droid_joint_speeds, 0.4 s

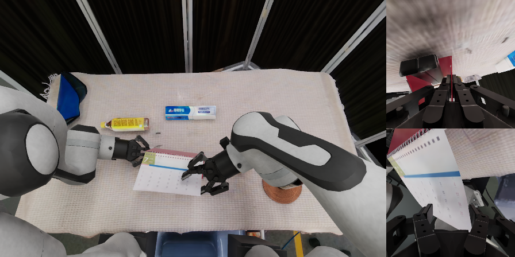R joints 54 -17 -38 -159 54 116 -36, 241 13 210, -42 74 -52, -60 -66 -45, 56. L joints 12 23 7 -146 -73 113 -40, 368 181 47, 8 -88 -47, 97 -4 24, 2. Camera 164 0 860, 37 4 -93, 8 -100 -1

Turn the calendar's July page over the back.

[-0.13, 0.34, -0.05, 0.44, 0.07, -0.31, 1.25, 0.34, 0.00, 0.00, 0.00, 0.00, 0.00, 0.00, 0.00, 1.00]
